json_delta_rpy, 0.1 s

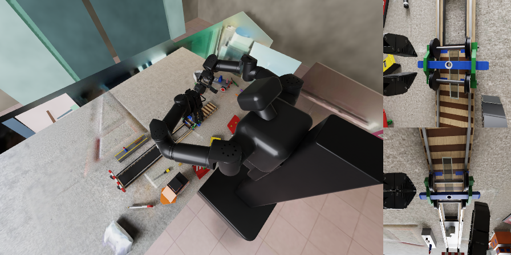R 507 -47 97, 0 71 -71, 0 71 71, 0. L 355 14 107, -25 -2 -97, 1 -100 2, 32. Camera -38 468 996, 38 -36 -85, -70 -71 -1

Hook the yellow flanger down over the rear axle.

{"right": {"position": {"x": -2.4, "y": -2.8, "z": 5.0}, "rotation": {"roll": 0.1, "pitch": -0.1, "yaw": -0.1}, "grip": 0.38}}
